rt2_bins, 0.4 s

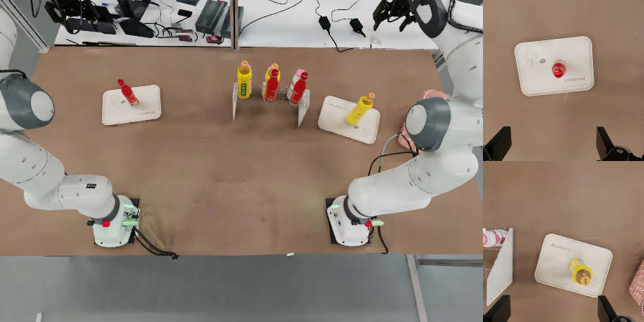R 566 -558 503, 5 -3 -100, -7 -100 2, 88. L 569 536 478, -8 -5 -100, 7 -100 4, 87. Camera -201 -21 1158, 36 -2 -93, 0 -100 2

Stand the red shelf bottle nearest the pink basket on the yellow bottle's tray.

0 117 158 119 128 129 130 84 128 128 128 128 128 128 2
